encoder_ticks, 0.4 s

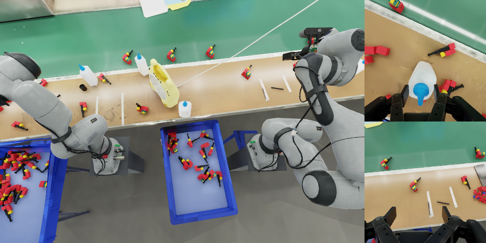R joints -5 -64 -5 -159 0 123 -9, 347 -528 410, 48 1 -88, 0 -100 -1, 89. L joints 38 28 21 -97 -11 122 33, 369 1033 177, 0 -1 -100, 50 -87 1, 53. Camera -221 25 1179, 32 -1 -95, -3 -100 0
1995,1317,1988,240,2050,3445,1949,89,2478,2364,2292,941,1921,3438,2422,53

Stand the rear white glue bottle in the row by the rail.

1995,1317,1988,240,2050,3445,1949,89,2478,2364,2292,941,1921,3438,2422,10
